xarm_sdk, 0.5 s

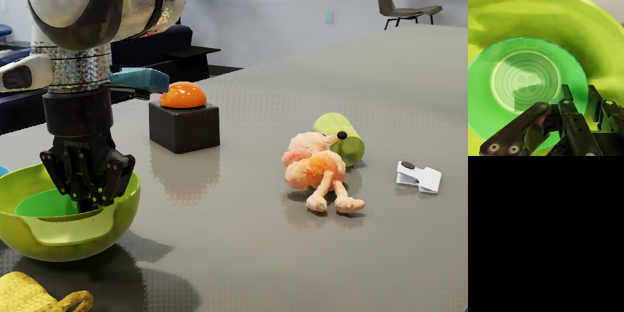R 602 179 51, -9 -1 -100, -99 -8 9, 21. Camera 64 627 374, 56 -76 -33, -81 -59 0
arm.set_servo_cartesian([602.0, 178.5, 50.9, 174.8, -0.2, -85.6])
arm.set_gripper_position(208)

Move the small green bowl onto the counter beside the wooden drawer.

arm.set_servo_cartesian([597.2, 177.5, 54.0, 175.1, -0.1, -85.4])
arm.set_gripper_position(213)
